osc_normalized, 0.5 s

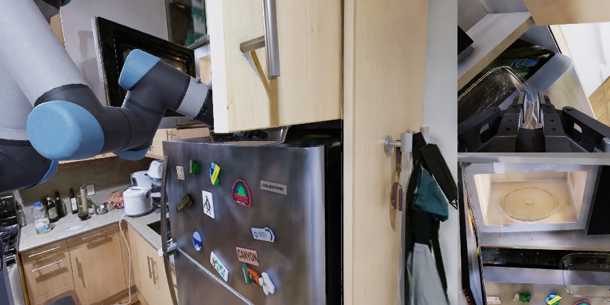R 528 -305 -28, 83 -32 -45, -53 -70 -49, 15. Camera 102 -634 -3, 69 71 -13, 71 -70 -6

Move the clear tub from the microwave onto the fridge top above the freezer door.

[-0.001, 0.002, 0.001, 0.000, 0.000, 0.000, 0.92]
